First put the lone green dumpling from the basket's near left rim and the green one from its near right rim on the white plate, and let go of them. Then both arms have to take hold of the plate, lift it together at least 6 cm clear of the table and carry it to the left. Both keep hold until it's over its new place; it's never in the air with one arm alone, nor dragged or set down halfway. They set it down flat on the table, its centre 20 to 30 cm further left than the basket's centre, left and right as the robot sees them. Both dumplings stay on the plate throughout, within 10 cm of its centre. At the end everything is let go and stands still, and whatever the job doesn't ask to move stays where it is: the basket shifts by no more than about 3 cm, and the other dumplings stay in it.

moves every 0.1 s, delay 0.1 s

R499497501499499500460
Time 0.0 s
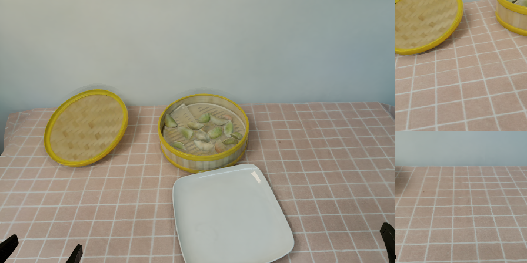C546 R582597287503526596600497497099 L436603286506537593598513489099

R498493501497499499460
R494482507491496498460
R491470513486493496468
R483474525482490493481
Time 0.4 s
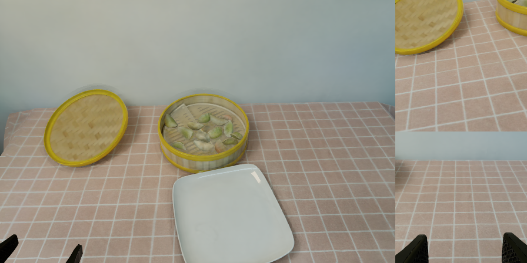C546 R581594288502533594600497499045 L436603286506537593598513489099

R478483534479489491494
R469494547477489489500
R462498555477491488500
R456502563480492487500
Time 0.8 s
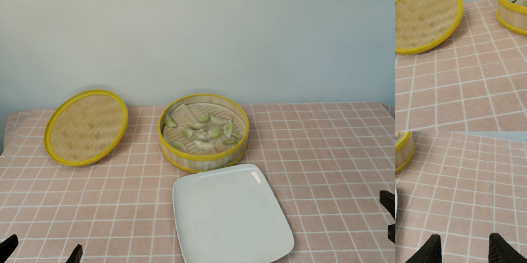C546 R572590300493557582598490515033 L436603286506537593598513489099

R453505568481492486500
R449512567483492486500
R447517566483492486500
R446523562484492486500
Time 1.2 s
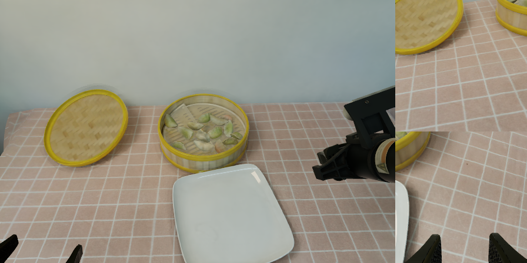C546 R556593322497576565594481527033 L436603286506537593598513489099

R445526559485492486500
R444532554485492485500
R444537551486492484500
R449538542487493484500
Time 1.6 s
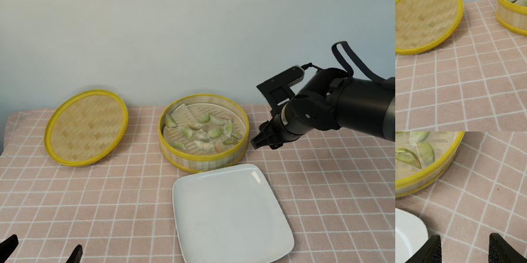C546 R537603343504586551588473539033 L436603286506537593598513489099

R455538534488494485500
R470527520491496489500
R483516510494497493500
R493505503497498496500
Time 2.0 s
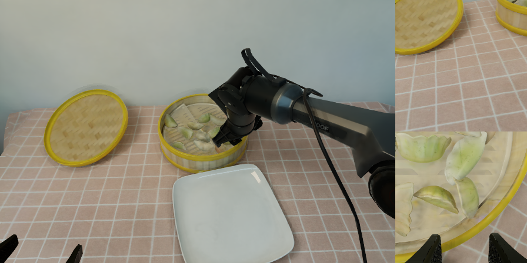C546 R524616354514590540581466548033 L436603286506537593598513489099

R498499502
R499497501
R500497501
R500498500
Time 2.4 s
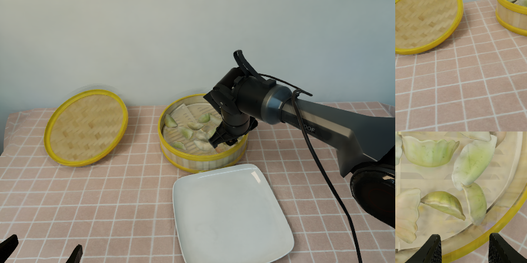C546 R522617355516591538580466549033 L436603286506537593598513489099

hold
hold
hold
hold
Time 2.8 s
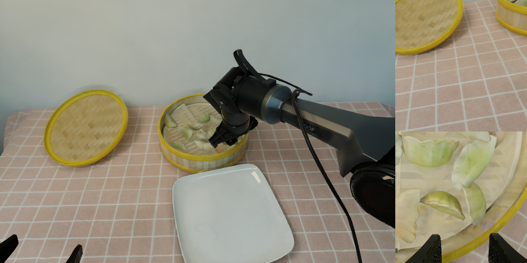C546 R522617355516591538579465550033 L436603286506537593598513489099

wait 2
R500501503
R500502505500499500500
R498507514500496501500
R496513522499494501500
